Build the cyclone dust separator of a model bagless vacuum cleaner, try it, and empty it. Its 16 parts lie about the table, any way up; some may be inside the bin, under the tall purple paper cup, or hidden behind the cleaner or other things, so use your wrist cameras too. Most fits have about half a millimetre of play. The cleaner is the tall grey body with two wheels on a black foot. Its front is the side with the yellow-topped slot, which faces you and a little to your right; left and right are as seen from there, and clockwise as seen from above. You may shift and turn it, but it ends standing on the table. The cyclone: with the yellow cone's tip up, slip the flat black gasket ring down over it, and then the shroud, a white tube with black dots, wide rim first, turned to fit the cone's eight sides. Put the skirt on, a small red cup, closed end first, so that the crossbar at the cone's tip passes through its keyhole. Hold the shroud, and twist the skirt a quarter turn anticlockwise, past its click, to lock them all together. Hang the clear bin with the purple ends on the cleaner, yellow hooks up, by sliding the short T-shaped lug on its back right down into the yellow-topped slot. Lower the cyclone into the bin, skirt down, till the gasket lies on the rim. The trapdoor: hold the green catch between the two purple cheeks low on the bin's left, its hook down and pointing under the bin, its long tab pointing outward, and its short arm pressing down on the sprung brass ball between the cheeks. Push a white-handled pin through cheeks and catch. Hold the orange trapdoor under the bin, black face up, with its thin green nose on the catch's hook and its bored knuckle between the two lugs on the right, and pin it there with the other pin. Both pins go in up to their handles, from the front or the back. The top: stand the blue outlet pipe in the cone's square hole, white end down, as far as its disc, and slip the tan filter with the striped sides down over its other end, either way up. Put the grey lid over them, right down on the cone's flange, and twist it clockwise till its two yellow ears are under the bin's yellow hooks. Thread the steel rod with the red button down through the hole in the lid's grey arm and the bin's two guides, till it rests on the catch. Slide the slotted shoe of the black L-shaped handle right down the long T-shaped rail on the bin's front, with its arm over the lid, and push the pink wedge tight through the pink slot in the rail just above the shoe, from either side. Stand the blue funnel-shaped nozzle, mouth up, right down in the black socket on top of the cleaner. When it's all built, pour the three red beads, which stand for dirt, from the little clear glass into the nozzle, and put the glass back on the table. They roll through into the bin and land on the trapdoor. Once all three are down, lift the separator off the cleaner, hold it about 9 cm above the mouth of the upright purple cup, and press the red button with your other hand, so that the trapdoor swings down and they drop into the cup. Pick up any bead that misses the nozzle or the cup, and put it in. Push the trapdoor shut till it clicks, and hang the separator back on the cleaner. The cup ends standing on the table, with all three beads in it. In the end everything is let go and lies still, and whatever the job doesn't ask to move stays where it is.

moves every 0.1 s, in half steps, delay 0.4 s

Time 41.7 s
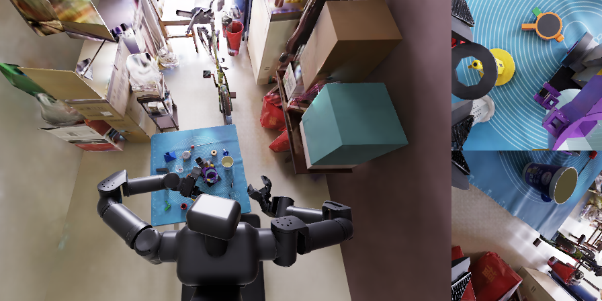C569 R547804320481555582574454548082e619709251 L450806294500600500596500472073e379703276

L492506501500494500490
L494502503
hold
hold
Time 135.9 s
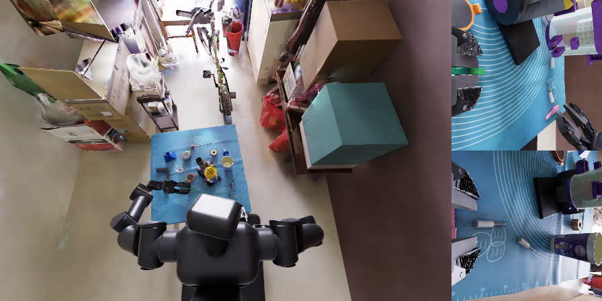C569 R512827279471559575593501536035e598740241 L438826305585553501501500400008e388738244

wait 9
R496508511
R491518524
R495512521
R497508521502498498500
R495512519
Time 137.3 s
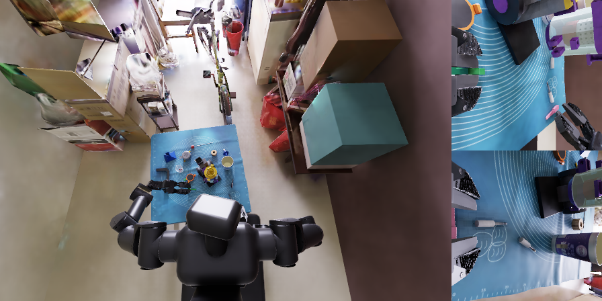C569 R512828279471559575594501535035e597740241 L438826305585553501501500400008e388738244

R493512523
R496508517
R498506512
R498508512
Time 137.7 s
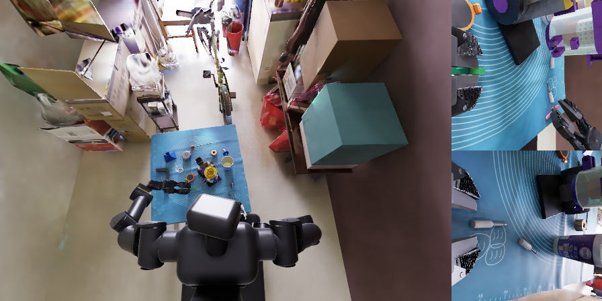C569 R510831282471560575593501536035e596741242 L438826305585553501501500400008e388738244

R498506512
R498504514
R496506515
R498504510
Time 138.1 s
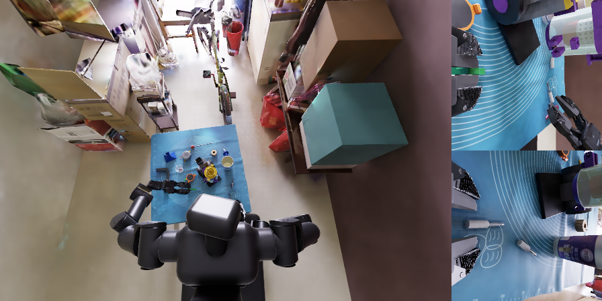C569 R509833285471560575593501536035e594742243 L438826305585553501501500400008e388738244

R499502506
hold
R501500504500500500464
R501500504500500500464
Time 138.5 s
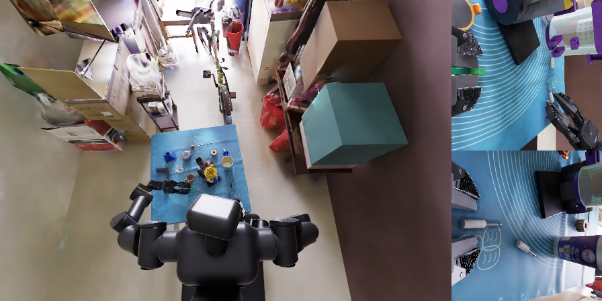C569 R509834287471560575593501536035e593743244 L438826305585553501501500400008e388738244

R505502503500500498473
R509504503499500496490
R509504503502500498490
R509504503502500498490
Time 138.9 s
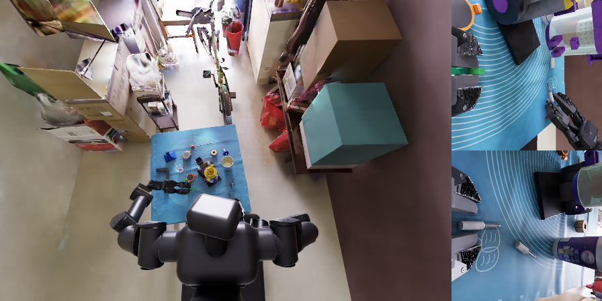C569 R508834287470559575593501536019e593743244 L438826305585553501501500400008e388738244

R508506501
R506506499
R506504499
R506504499
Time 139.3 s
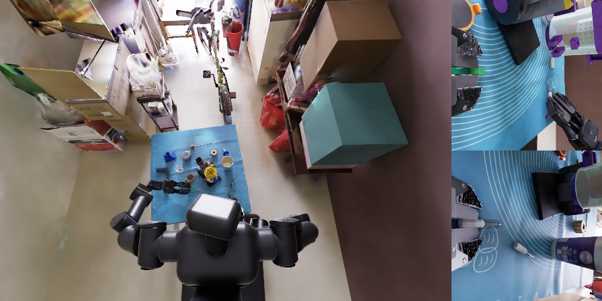C569 R508833287470559575593501536010e593743244 L438826305585553501501500400008e388738244

R506506497
R506506497
R506504499
R506504499
R506506499
R506506497
R506504497
R506504499
R506506499
R506490499 L498488498
R506476499 L498474498
R502466500 L498462500
R498462500 L498462502
R498464500497498507490 L498468500507506503492
R496464503494498515490 L500476500513512504492
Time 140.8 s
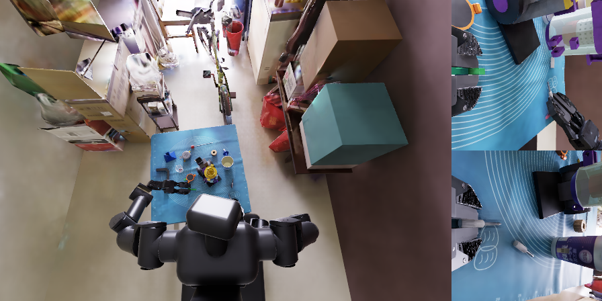C569 R509833287470559575593500536010e594742244 L438825304584554501501499400008e387737243

R495466505490498526490 L500482500519520505492
R488468504487498532490 L500486502526526508492
R487470506487498532490 L501488504526528508492
R483472507487496532490 L503490504526528508492
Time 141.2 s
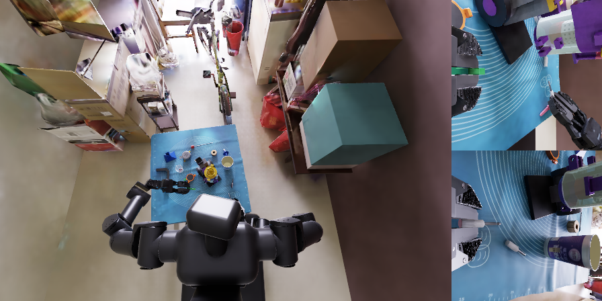C569 R509826287468560574593504537010e598739245 L438818304584555500498502400008e382732240

R481474509487496532490 L503490504526528508492
R477476511487498532490 L505490503527526506492
R473476512487498532490 L507490503527526506492
R472478512487498532490 L507490503526528508492
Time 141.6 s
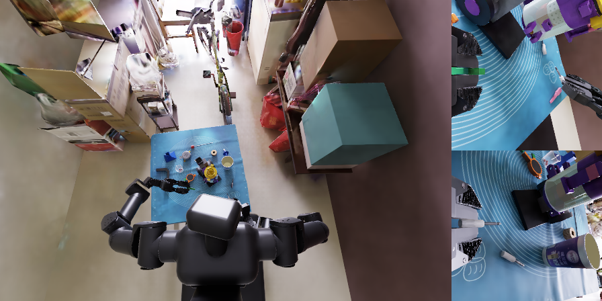C569 R505820287453558566588529537010e603734245 L438816304580560494480518404008e381731242

R470480515487498532490 L507488505526528508492
R468484515487496532490 L507488507527526508492
R466486517489496532490 L507488505527528508492
R466488517489498532490 L507488503525528506492e503502504
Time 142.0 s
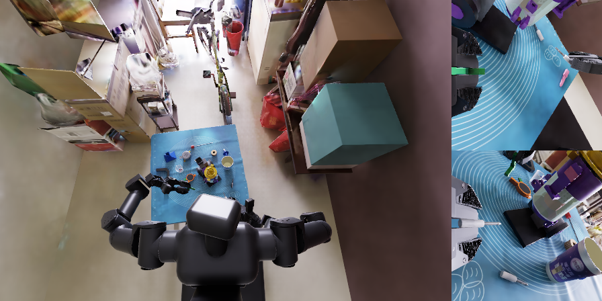C569 R500816288438552559577554534010e605732246 L439815303574566490460533414009e381731245

R464490517487498532490 L507488505525528506492e504504501
R464490517486496530490 L511490504527526506492
R464490519486496530490 L511490504527526506492
R465492521487496532490 L510492502526528508492
